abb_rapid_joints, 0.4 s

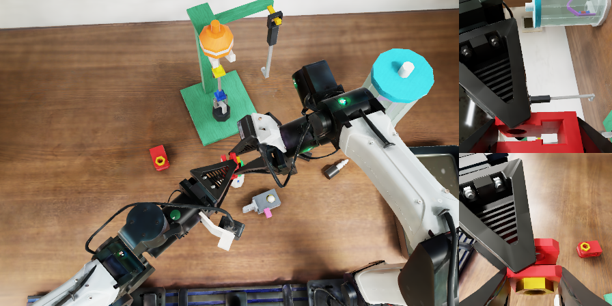R joints 18 87 69 -59 -63 -74, 232 -12 248, -18 88 -44, 98 19 -1, 34. L joints -47 51 13 35 2 93, 219 4 236, 66 -75 -6, -2 6 -100, 54. Camera -1 5 890, 36 0 -93, -4 -100 -1
T_ROB_R: MoveAbsJ [18.0,86.5,69.0,-59.2,-62.5,-73.6], vmax, fine, tool0;
T_ROB_R: g_MoveTo 34.3;
T_ROB_L: MoveAbsJ [-47.0,50.8,13.5,34.6,2.3,92.9], vmax, fine, tool0;
T_ROB_L: g_MoveTo 54.4;

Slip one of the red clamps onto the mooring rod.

T_ROB_R: g_MoveTo 0.0;
T_ROB_L: g_MoveTo 73.5;
